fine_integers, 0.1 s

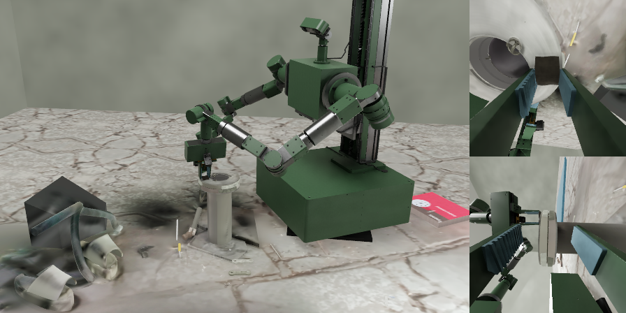R 473 -112 271, 33 95 0, 1 0 -100, 64. L 515 28 308, 0 -21 -98, 100 0 0, 29. Camera 983 1679 1008, -32 -88 -34, -94 34 0
47299,-11207,27128,-15530,2554,-2656,6432,51452,2757,30814,21098,21154,-2234,2881

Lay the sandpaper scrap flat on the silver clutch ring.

47313,-11196,27111,-15535,2562,-2655,6449,51451,2734,30635,21086,21149,-2248,4708
